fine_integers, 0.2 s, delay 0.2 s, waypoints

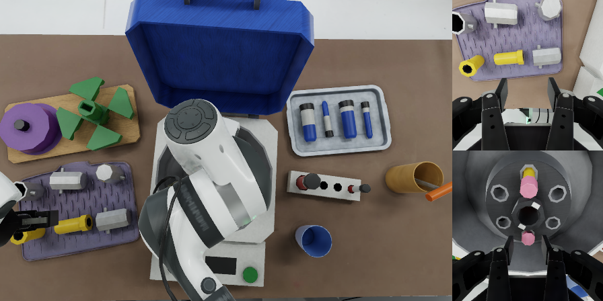R 468 12 166, -20 -9 -98, 45 -89 -1, 42. L 401 358 273, 0 0 -100, 7 -100 0, 51. Camera 444 9 851, 16 -2 -99, 0 -100 2
46815,1196,16552,29926,7156,-3344,4231,40092,35788,27253,-31370,-1161,41,5099

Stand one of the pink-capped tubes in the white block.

46829,1068,16144,29931,6998,-3234,4194,40041,35833,27235,-31394,-1172,31,5094
